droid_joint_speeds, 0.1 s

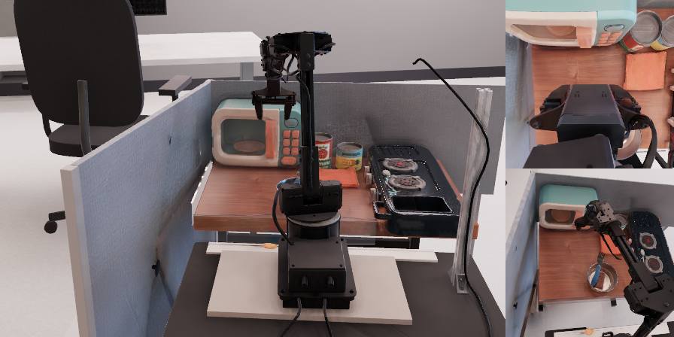R joints 12 14 -4 -4 62 13, 392 71 173, 29 -1 -96, -2 -100 0, 51. Camera -999 53 566, 93 4 -36, 5 -100 0

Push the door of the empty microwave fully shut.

[0.01, 0.04, -0.04, 0.00, 0.00, 0.01, 0.01]
